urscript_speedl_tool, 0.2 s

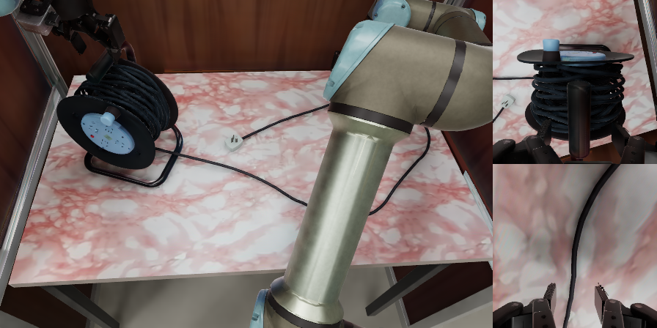R 295 723 774, -28 95 -17, 53 0 -85, 45. L -269 450 571, 6 98 20, -96 0 28, 69. Camera 779, 3 82 57, 100 -3 0

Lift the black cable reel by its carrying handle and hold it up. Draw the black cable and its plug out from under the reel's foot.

speedl(in_tool([-0.022, 0.013, -0.168, 0.01, 0.69, 0.00]), a=5) # right
rq_move(21) # right
speedl(in_tool([0.023, -0.019, -0.164, 0.00, 0.00, 0.00]), a=5) # left
rq_move(0) # left
